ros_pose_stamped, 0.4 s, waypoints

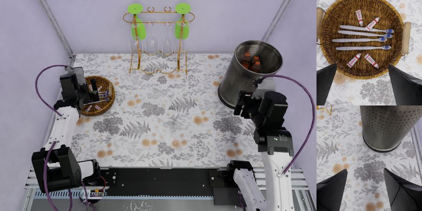R 237 -317 268, 90 -5 -44, -5 -100 0, 61. L 344 364 149, 77 13 -63, 17 -98 0, 90. Camera -171 14 943, 50 1 -86, 1 -100 -1
right_pose: {position: {x: 0.2371, y: -0.3166, z: 0.2679}, orientation: {x: 0.847, y: -0.020, z: 0.530, w: 0.015}}
right_gripper: {position: 0.0612}
left_pose: {position: {x: 0.3441, y: 0.3643, z: 0.1487}, orientation: {x: -0.899, y: -0.079, z: -0.429, w: 0.036}}
left_gripper: {position: 0.0901}

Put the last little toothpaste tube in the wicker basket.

finished: true
